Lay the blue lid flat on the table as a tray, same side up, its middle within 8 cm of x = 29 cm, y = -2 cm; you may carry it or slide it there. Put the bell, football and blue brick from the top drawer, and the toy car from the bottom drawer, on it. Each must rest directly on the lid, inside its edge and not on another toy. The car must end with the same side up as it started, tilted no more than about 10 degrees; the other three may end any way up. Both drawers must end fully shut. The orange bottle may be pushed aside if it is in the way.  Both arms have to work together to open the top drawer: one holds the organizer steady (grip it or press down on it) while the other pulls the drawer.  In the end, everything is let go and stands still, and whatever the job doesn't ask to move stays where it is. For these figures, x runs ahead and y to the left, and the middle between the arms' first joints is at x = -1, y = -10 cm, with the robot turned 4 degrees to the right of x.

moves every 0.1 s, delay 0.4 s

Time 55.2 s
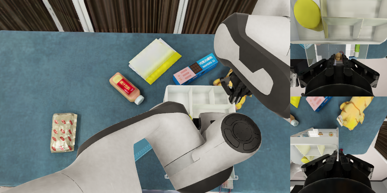C569 R568657305500594465600499498005e555551217 L543672264503600498600497499025e448551218

L442484496505503497490
L442486499505503497490
L441488502505503496490
L451490500504502496490
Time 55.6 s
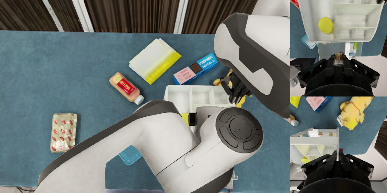C569 R568657305500594465600499498005e555551217 L537661265505600500600495497025e441549207

L454497502504503496490
L455504505504503495490
L454510508504504495490
L462510508504503494490
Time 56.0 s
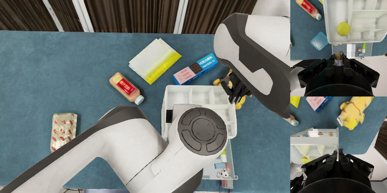C569 R568657305500594465600499498005e555551217 L521658267504600504600496494025e432549196

L466516510505503494490
L471522513505504495490
L471528516505504495490
L475525515504503496490
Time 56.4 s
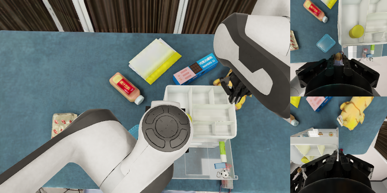C569 R568657305500594465600499498005e555551217 L511660270504600505600496491025e428550191

L481530518504503496490
L486536520503504497490
L489542523503505497490
L491536519502504498490
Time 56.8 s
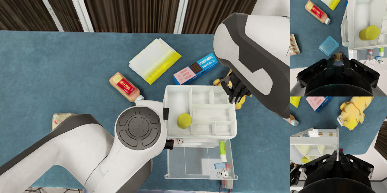C569 R568657305500594465600499498005e555551217 L503667274506599509599495488025e428550191

L492539519502504498490
L492541519503505499490
L492542520504505499490
L491535516503504499490
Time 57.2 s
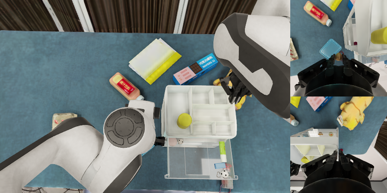C569 R568657305500594465600499498005e555551217 L499676279509599511599493485025e431549197

L489531515502504499490
L489525514502504499490
L489519515503504499490
L489515515503504499490
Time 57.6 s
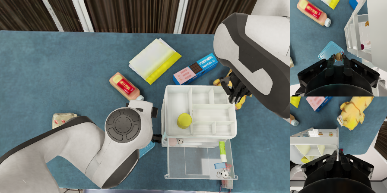C569 R568657305500594465600499498005e555551217 L498687283509599512598493481025e437549210

L490512515503503499490
L491510514503502499490
L493508513503501499490
L494507512503500498490
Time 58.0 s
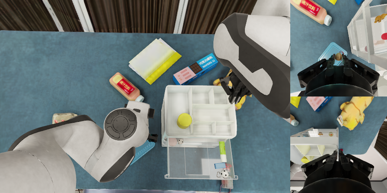C569 R568657305500594465600499498005e555551217 L496696285509599512597494478025e441550220

L495507511502500498490
L495507510502500498490
L495505509
L497503508502499498490
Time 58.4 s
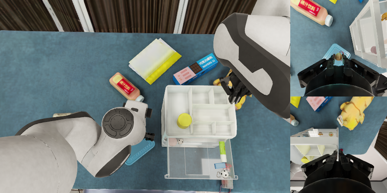C569 R567657305500594465600499498005e555551217 L493699288509599512597495475025e442551226

L498500507502499498490
L499498507502499498490
L499497506503499498490
L499497506503499498490
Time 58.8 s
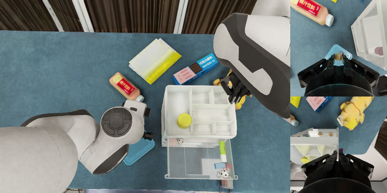C569 R567657305500594465600499498005e555551217 L492702289509599512596495474025e442552229

L498498505
L498499502
L498500499
L498501498
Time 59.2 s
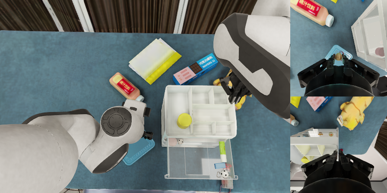C569 R567657305500594465600499498005e555551217 L492701290509599514596494474025e442553230

L498501497
L498501498
hold
hold
